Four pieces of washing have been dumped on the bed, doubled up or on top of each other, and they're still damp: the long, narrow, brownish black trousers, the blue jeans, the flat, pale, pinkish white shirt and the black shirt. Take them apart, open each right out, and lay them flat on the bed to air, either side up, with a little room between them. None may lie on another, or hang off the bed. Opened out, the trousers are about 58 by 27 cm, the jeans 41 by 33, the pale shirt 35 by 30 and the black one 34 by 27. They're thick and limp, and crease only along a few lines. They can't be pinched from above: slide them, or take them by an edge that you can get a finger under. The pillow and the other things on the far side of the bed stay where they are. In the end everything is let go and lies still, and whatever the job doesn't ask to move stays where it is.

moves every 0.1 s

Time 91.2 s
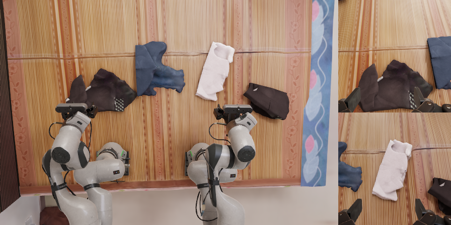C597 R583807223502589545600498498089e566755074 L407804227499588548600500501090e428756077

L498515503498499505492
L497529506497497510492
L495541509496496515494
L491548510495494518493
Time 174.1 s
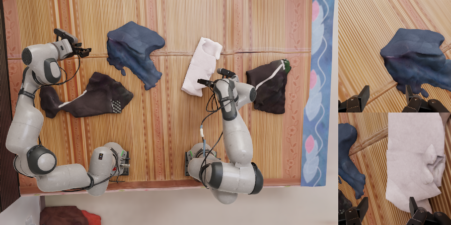C597 R562868250444581517578558477072e572731158 L402848297546586522582469452065e369755168

R524515493504503513510 L549504490504513500505
R522518495505503515510 L550505490504514500505
R519521497505503515511 L549505490504514500500
R514525500505503516500 L548506491504515501500
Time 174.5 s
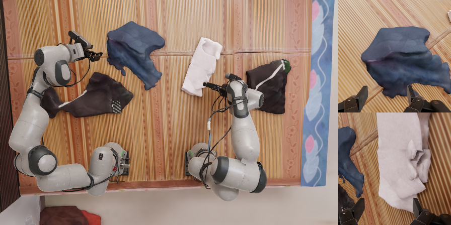C597 R569873246437575521571566476083e576733162 L416850293549585518575470441070e370755169

R511528504506503516500 L548506493505515501500
R509529507506504516500 L548506494505515501500
R506530512506504515500 L549506494506515500505
R503531515506504514500 L549506495506515500505
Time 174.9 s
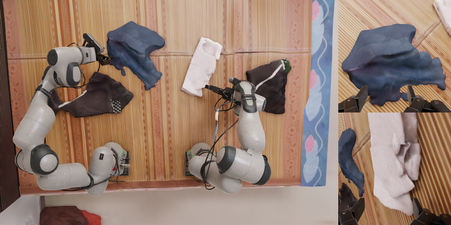C597 R572881243430566525562575475083e582737169 L430852289550586514566473430073e372754171

R500531517507504514500 L550506495506515499500
R497526518507503512500 L550506496505515499500
R495521518506503510500 L551506496505516499500
R494517519506503509500 L551506497505515498500
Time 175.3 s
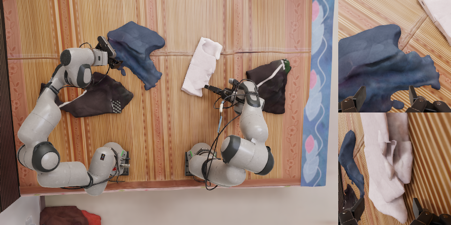C597 R571888243425560528555580476083e587742177 L444855286550586510555476420075e373755175

R492510520505502507500 L552506497506515498500
R491505520505502506500 L552507497506515498500
R491501520505502505500 L551508497506515498500
R490500520505502504500 L551509497505515498506
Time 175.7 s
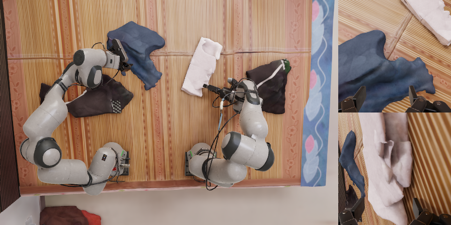C597 R569890244423558529552582476083e588744180 L458857282552585505543480412075e375758179

R489499519505502504500 L551510497505515498506
R489500519505502503500 L550512497505515498505
R491498517505502504500 L550513498505515498500
R493496516505501505500 L550514499505515498500
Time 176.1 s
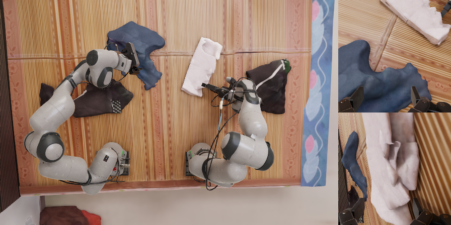C597 R566889246423556529551582477083e588744180 L472861278552585501529483406081e377760185

R495494515505501505500 L550514500505515498500
R496491515505502506500 L550514501505515499500
R497490515506502507500 L550515502505515499500
R497488514506502508500 L550515503505515499500
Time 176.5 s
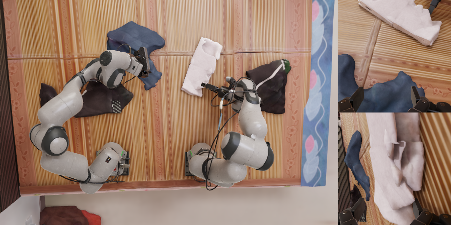C597 R565888246421554529549584478083e588744180 L486865274552586496515486402081e382764192

R499487514506502508500 L550516504505515498500
R500487514506502508500 L551518504505515498500
R500487514507502508500 L550519504504514498500
R500487514507502509500 L550522503504514498500
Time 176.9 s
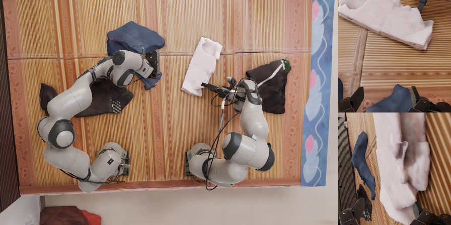C597 R565885247419550530546586478083e589744180 L497869272551586492502490401081e387767198

R500487514507502509500 L550524503504515498500
R500487514507502509500 L550525503504515499500
R500488515507502509493 L549527502504515499500
R500489515507502509493 L548529502504514499500
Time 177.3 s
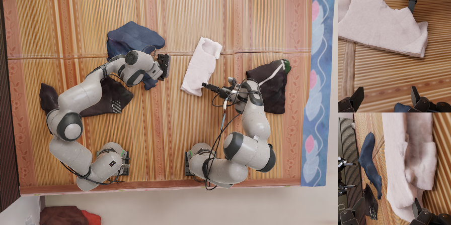C597 R564882247416545532540589481078e590744179 L512875269550586488486495401081e395773206

R501491515506502508495 L544530502503514499500
R501493515506502507500 L534525504502510499500
R501496514505502506500 L528525504501509500500
R501497514505502505500 L522524505501508500500
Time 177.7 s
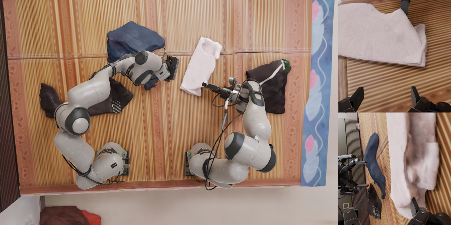C597 R564880247415542533537591482076e591745179 L522880267549586485475497403081e401779210

R501498514505501504500 L520523504501508501500
R501498514505501504500 L518522504501507501500
R502499513504502503500 L517520504501506501500
R502500510503502503500 L515519504501505501500
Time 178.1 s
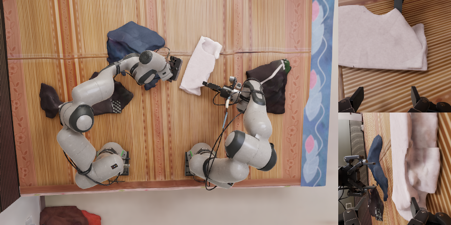C597 R564880250414538535535592484076e592746180 L526884266548586484470499405081e404782212

R500500506 L513518504500504501500
R499500502 L512518504500504501500
L511517503500504501500
R498498500 L511517503500504501500
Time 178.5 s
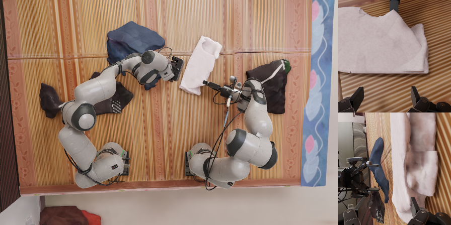C597 R565880251414536536533593485076e593747182 L528886266548586483467500406081e406784214

R499498499 L509515503500503502500
R500498499 L508514504
R500498499 L506512504
R500498499 L505511504
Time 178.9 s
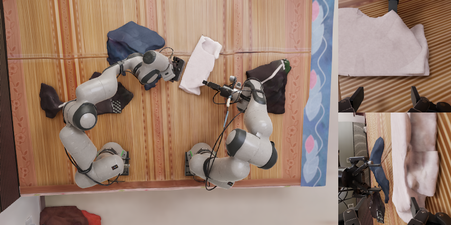C597 R564880251414536536533593486076e593747182 L529887266548586483466500406081e407785214

R500498499 L504511504
R500498499 L504511504
R500499499 L505510503
R500499498 L505507502
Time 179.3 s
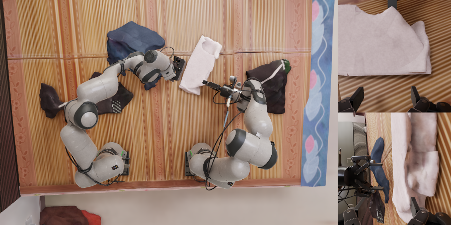C597 R564880251414536536533593486076e593747182 L529889267546587482464500407081e408787215

R500499498 L503504501
R500499498
R500500498
R500500497 L499497500
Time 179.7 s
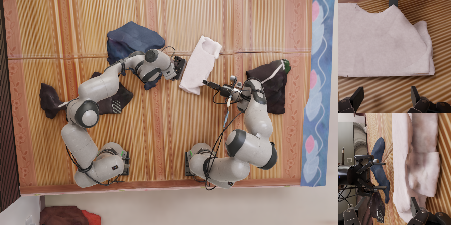C597 R564879251414536536533593486076e593747181 L530890267547587482464499407081e409789216

R500501497 L499497499
R500501498 L499497499
R500501498 L499497499
L499497499
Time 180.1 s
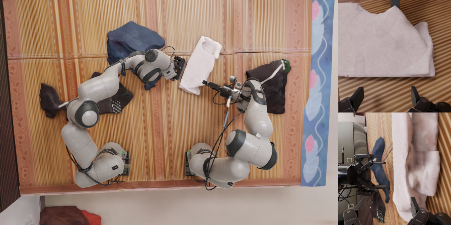C597 R564879251414536536533593485076e593747181 L530890267547587482465499406081e409789216

L498498499
L498498499
L498499499
L498499499
L498499499
L498500498
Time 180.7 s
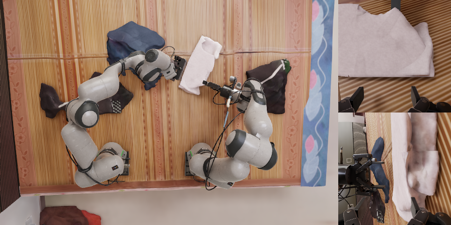C597 R564879251414537536533593485076e593747181 L530889267546587482465500406081e409789215

L499500498
L499500498
L499501498
L499501498
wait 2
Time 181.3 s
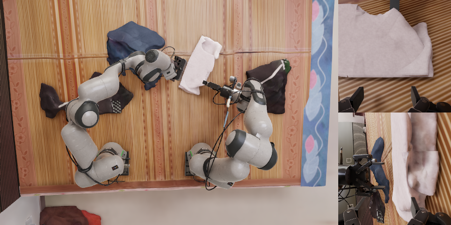C597 R564879251414537536533593485076e593747181 L530889267546587482465499406081e409788215

hold
hold
hold
hold
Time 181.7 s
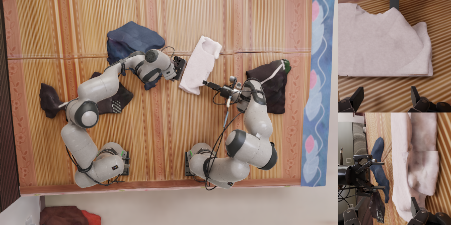C597 R564879251414537536533593485076e593747181 L530890267546587482465499406081e409788215

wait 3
L503506500
L506513499
L508518498
L512521498
L513517499
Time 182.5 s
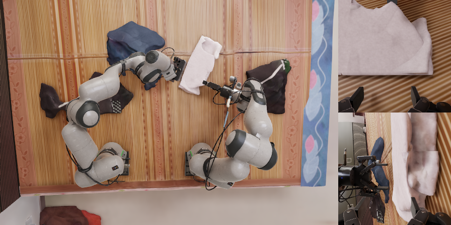C597 R564879251414537536533593485076e593747181 L529893266545587482465499407081e409789216

L515515500
L515514501
L514512502
L515511502
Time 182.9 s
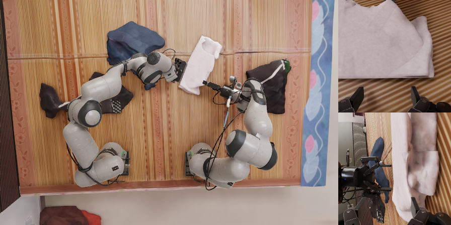C597 R564879251414537536533593485076e593747181 L531895264544588482464499407081e411789216

L517510502
L516509503
R498500501 L514508504
R497500502 L512507506
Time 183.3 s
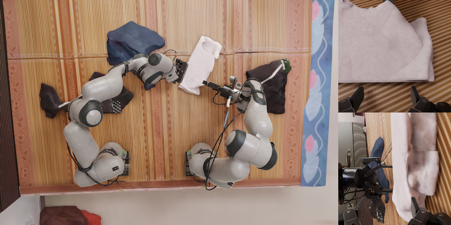C597 R564879251414537536533593485076e593747181 L532896263544588482464499407081e412790216

R495500503 L511507507
R493499503 L510507507
R494499503 L510507507
R495499504 L510506506
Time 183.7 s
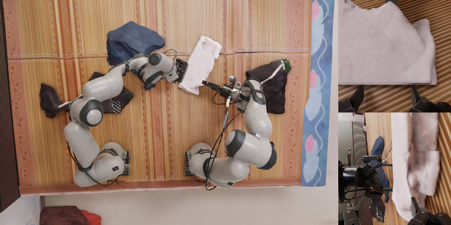C597 R563879251414537535534593485076e592747181 L533897264545587482464499407081e413791217

R497499503 L508505504
R497500503 L505503502
R497499503 L503500501
R497499503 L502498500
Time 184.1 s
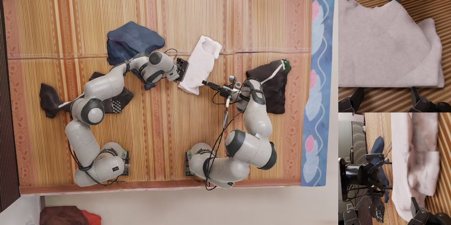C597 R564879251414537535534593485076e592747181 L535899265546587482465499406081e413794217

R496499503 L501496499
R496499503 L501496498
R496500503 L501496498
R497500502 L501496498
R497500502 L501496498
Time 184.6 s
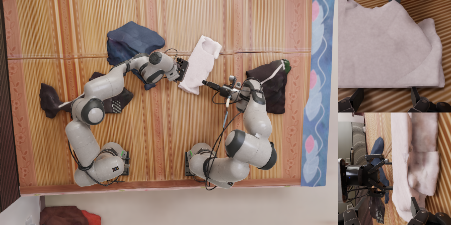C597 R563879251414537536534593485076e592747181 L535899265546587482465499406081e413794217

R497500501 L501496498
R497500501 L501496498
R497500500 L501497498
R497500500 L501497498
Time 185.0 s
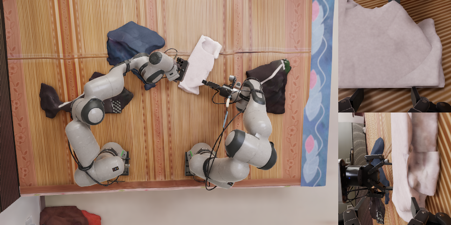C597 R563879252415537536534593485076e592747181 L535899266546587483465500406081e413794217

R497500500 L501497497
R497500499 L501498497
R497500499 L501498496
R498500499 L502498496
R498500499 L502499496
R498500499 L502499496
R500503499500501499500 L502499496
R501506499499503498500 L502499496
R503509499499504498500 L501499496
R503510498499504498500 L501499496
R503510498499502497494 L501500496
